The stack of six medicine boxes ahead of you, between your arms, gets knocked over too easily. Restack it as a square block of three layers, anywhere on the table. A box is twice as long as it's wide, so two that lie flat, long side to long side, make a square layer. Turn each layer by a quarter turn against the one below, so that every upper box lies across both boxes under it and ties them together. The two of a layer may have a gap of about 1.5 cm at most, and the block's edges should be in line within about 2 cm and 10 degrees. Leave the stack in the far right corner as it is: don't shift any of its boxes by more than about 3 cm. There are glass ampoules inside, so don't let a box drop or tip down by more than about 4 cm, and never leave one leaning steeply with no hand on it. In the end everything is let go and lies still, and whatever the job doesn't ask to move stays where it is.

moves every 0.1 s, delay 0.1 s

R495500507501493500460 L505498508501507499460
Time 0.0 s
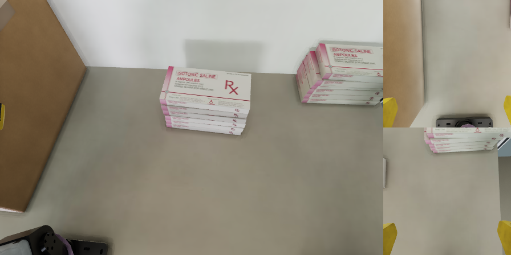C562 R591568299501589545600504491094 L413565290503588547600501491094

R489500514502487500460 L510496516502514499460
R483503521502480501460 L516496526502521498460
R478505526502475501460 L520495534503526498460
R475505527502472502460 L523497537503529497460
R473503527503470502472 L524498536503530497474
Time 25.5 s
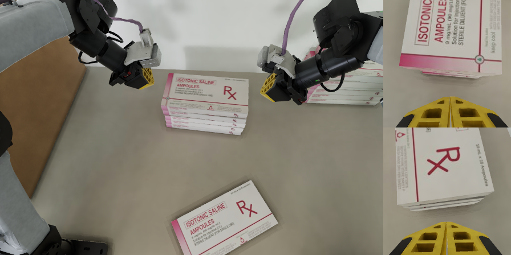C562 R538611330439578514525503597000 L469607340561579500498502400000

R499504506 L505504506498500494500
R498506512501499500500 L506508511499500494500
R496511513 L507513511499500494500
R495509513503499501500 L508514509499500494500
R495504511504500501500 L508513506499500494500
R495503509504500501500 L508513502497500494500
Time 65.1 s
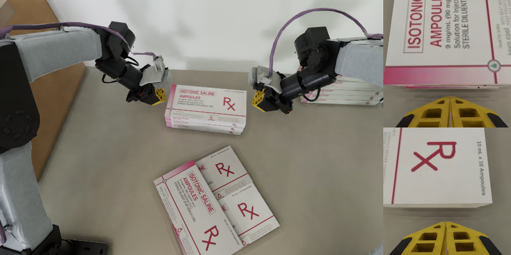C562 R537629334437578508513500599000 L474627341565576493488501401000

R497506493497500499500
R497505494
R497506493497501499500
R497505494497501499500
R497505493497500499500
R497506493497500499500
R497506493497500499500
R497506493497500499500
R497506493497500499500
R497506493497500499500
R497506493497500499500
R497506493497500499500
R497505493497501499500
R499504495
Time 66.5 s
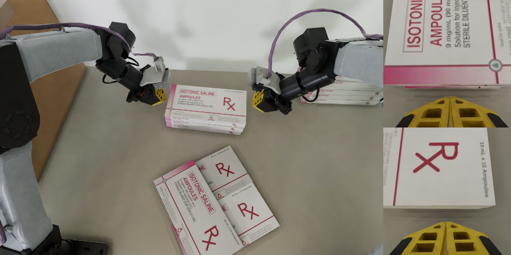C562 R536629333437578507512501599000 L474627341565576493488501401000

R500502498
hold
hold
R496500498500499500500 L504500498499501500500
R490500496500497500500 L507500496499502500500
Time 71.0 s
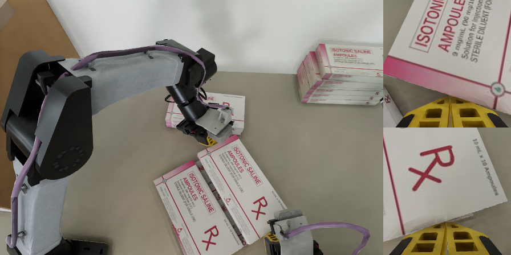C562 R537631253489579560598498520000 L509627304546576455431499427000

R469487515518505515500 L499492472490503492500
R478489513515503511500 L496494479492502494500
R489492512512502507500 L496493488495501496500
R498492510509502504500 L497488497498501497500
R505495507507502501500 L495489505501500498500
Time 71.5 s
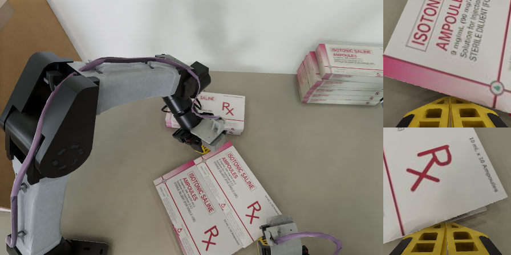C562 R535636252491578562598497518000 L507634302546575453431497427000

R506495507507502500500 L495489505
R504489504506502502500 L493487506
R502485502506502503500 L492486507500501499500
R501482501506501503500 L491485508
R499484500505501504500 L494486508
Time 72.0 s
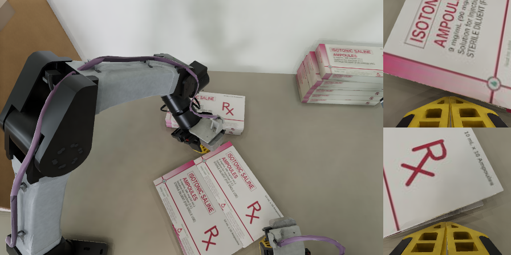C562 R536637251491578562599498516000 L506633303546575453431498428000

R497487500503501504500 L496491506
R497491499502500503500 L498494504501501500500
R497493498501500503500 L499495504
R496494496500499503500 L499496505501500499500
R496494498 L499496505
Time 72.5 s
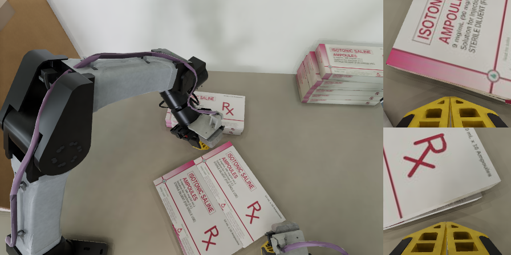C562 R536636249490579561599499517000 L505632304546576454431498428000

R497493500 L499496504
R497492502502500502500 L499496504
R497492503503500502500 L499496504
R497492504503500502500 L499496504
R497491505503500502500 L499496504
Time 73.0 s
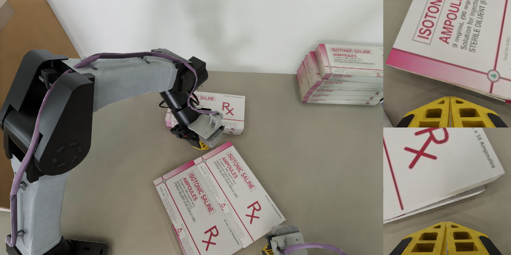C562 R536637247490580559598500517000 L505632304546576454431498428000

R497491505504500502500 L499496504
R497491505504500502500 L499496504
R497491504504500502500 L500497503
R497491505504500502500 L500498500
R497491505504500502500
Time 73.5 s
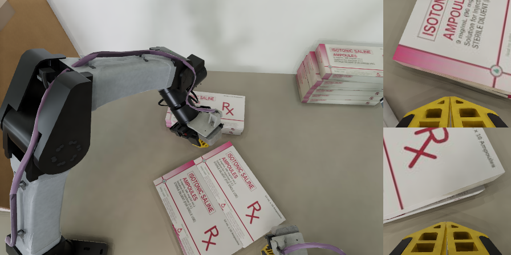C562 R536637247490580559598500517000 L505631306547576455431500428000

R497491505504500502500
R497491505504500502500
R497491505504500502500
R497491505504500502500 L500499498
R497492505504500502500
R498494504503500501500
R499497503
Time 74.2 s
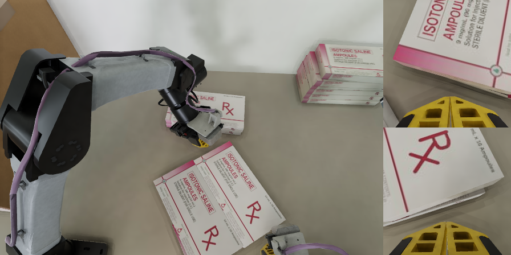C562 R535635248488579560598501517000 L505631306547576455431500428000

R499498502
R499498501
R499498501
hold
hold
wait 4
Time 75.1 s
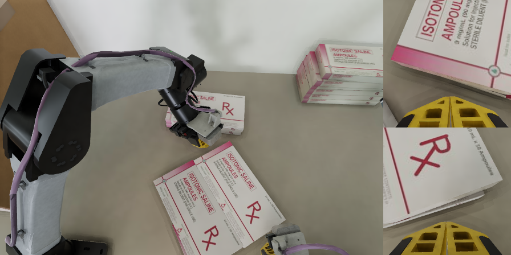C562 R535635248488578561598501518000 L505631306547576454431499428000

hold
hold
R504490499501498498500 L497484501
R508480499501496495500 L494469502501500500500
R507479505501489493500 L491464509502498500500
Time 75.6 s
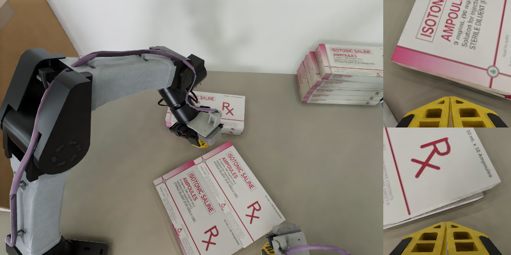C562 R535632248488578561598501518000 L505629306547575454431499428000

R507484512500482491500 L486464515503496499500
R502493517499476493500 L480473520503492499500
R495500519498472495500 L476482522502490500500
R490504521499468498500 L476488522502489500500
R483503523499464501500 L476492521501489500500
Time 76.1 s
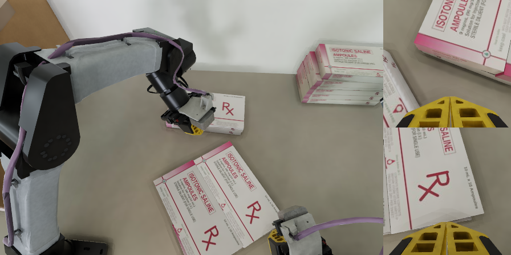C562 R537626256478578558594501535000 L499623313551576459437500422000

R480498527502463504500 L479492519502490500500
R477494530504461506500 L481491519503490499500
R474494523505463505500 L486490516503491499500
R473491524507464506500 L487490516503491499500
R472487527508465507500 L487489516503491499500
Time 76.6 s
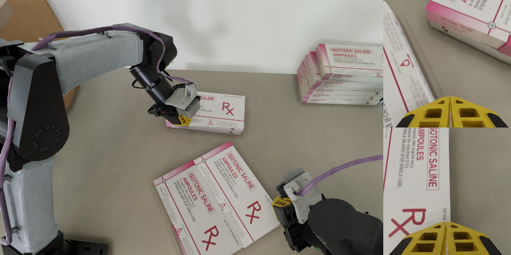C562 R539624270465577553585502552000 L492624319554576463445499417000

R477486529508471507500 L487489515503492499500
R480485533508472507500 L485489516503491499500
R481480538510472509500 L484489517503490498500
R481479533511476509500 L488489514503492498500
R483482535510476508500 L487488515503491498500
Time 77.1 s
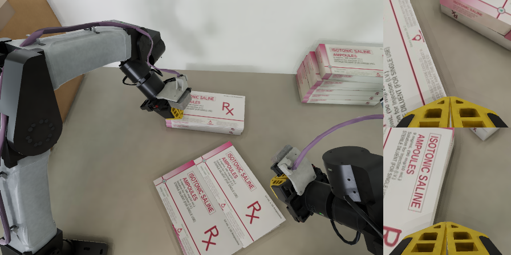C562 R541626281457579543573502568000 L487624324557575468453499412000

R484485536509475508500 L487488517503490499500
R488487543506475508500 L485488519503489499500
R490490543505474507500 L483488520504488499500
R488491539505473508500 L483487521504488498500
R488490538504472508500 L484487520504488498500
